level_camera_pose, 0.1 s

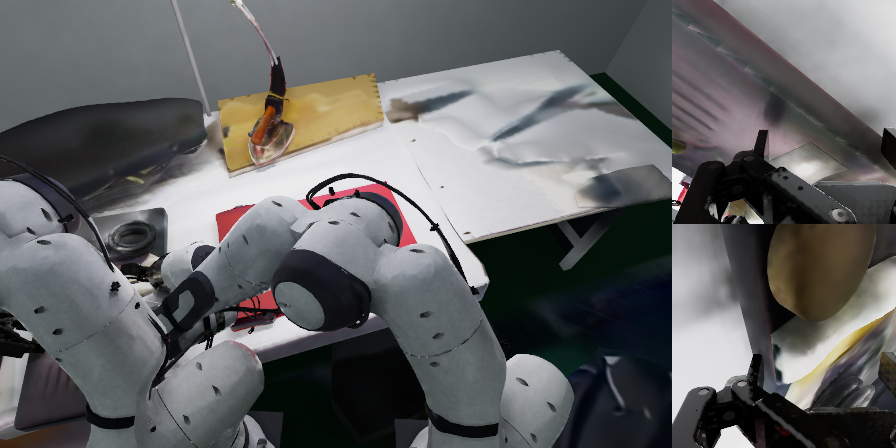R -454 883 467, -67 69 27, -74 -66 -12, 88. L -662 901 329, 52 84 15, -70 32 64, 88. Camera 957, 0 81 58, 100 0 0
R387721367433569527426434488088 L335725332552584515430532564088

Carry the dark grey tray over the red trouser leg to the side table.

R384715364432568526427432488088 L338721333554582517432531566088
